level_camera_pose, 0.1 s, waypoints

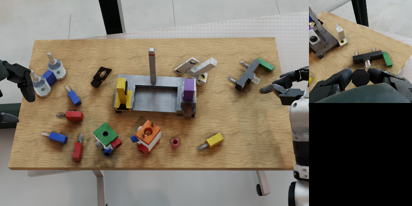R 246 640 376, -66 53 52, 69 18 70, 24, tips -26 62 123, -24 93 120, -53 37 50. L -256 555 282, 58 74 -35, 38 13 92, 40, tips 20 56 120, 22 103 118, 49 35 46. Camera 803, -3 89 46, 100 3 0
R562660344434553552569518570024t500500500i500500500m500500500 L436639321558574465538513592040t500500500i500500500m500500500

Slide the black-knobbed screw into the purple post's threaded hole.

R552662342417525550555547569000 L436639321558574466538513592045t500501500i500499500
